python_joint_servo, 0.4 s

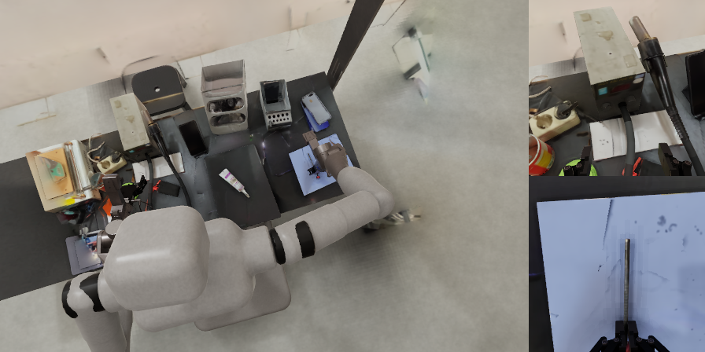R joints 21 64 -68 -70 74 40 -1, 259 -467 26, 0 0 -100, 11 -99 0, 4. L joints 37 15 2 -122 -9 30 1, 362 238 223, 81 -11 -58, -14 -99 -1, 70. Camera 1 -172 1449, 20 -5 -98, -25 -97 0
right.servo_j([0.358, 1.121, -1.189, -1.228, 1.291, 0.700, -0.009])
right.gripper.move(0.004)
left.servo_j([0.639, 0.261, 0.041, -2.122, -0.162, 0.520, 0.020])
left.gripper.move(0.070)

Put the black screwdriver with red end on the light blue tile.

right.servo_j([0.357, 1.102, -1.196, -1.199, 1.278, 0.688, 0.002])
right.gripper.move(0.000)
